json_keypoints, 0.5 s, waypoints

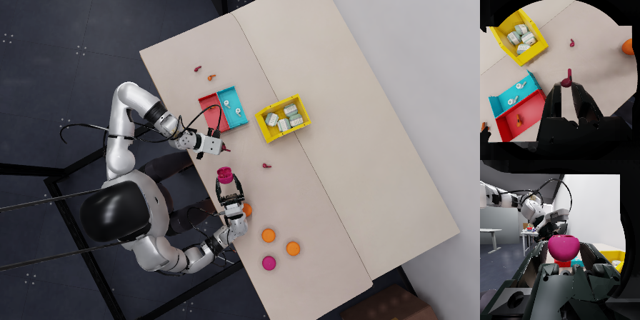R 258 -27 154, 15 95 26, 99 -16 3, 49. L 284 78 110, 62 -33 -72, -59 -80 -14, 16. Camera 290 -60 1077, 3 8 -100, 92 -40 0
{"right": {"points": [239.5, -141.2, 122.7, 223.4, -21.1, 152.9, 291.7, -32.4, 154.8]}, "left": {"points": [210.5, 117.6, 195.6, 273.8, 64.0, 107.2, 294.9, 92.5, 112.2]}}

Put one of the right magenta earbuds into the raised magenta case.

{"right": {"points": [239.5, -141.1, 122.6, 244.8, -24.5, 153.6, 270.4, -28.8, 154.3]}, "left": {"points": [230.7, 111.2, 281.3, 261.5, 58.3, 177.1, 287.1, 72.4, 181.7]}}
